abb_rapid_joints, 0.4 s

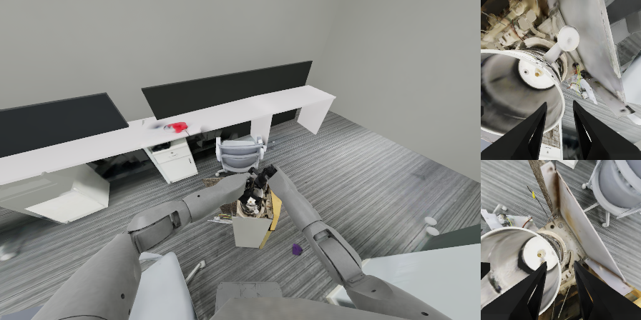R joints -26 -8 27 62 29 -44 53, 678 -48 887, 24 34 -91, 82 -58 0, 45. L joints 46 24 -76 -74 -34 15 75, 557 33 883, -2 1 -100, -82 57 3, 43. Torso joints -96. Base. Camera 159 59 1678, 69 0 -73, 0 -100 0
T_ROB_R: MoveAbsJ [-26.4,-8.4,26.6,62.2,28.9,-43.5,52.9], vmax, fine, tool0;
T_ROB_R: g_MoveTo 45.1;
T_ROB_L: MoveAbsJ [45.5,24.2,-75.8,-73.9,-33.8,14.8,74.7], vmax, fine, tool0;
T_ROB_L: g_MoveTo 43.1;
Set_torso [-96.1];
Set_base [0.0,0.0,0.0];

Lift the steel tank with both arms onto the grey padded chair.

T_ROB_R: MoveAbsJ [-26.2,-7.4,25.6,60.3,29.7,-42.0,52.0], vmax, fine, tool0;
T_ROB_R: g_MoveTo 32.4;
T_ROB_L: MoveAbsJ [44.9,23.4,-76.0,-71.9,-33.8,14.2,73.5], vmax, fine, tool0;
T_ROB_L: g_MoveTo 32.6;
Set_base [-0.2,-0.2,0.0];
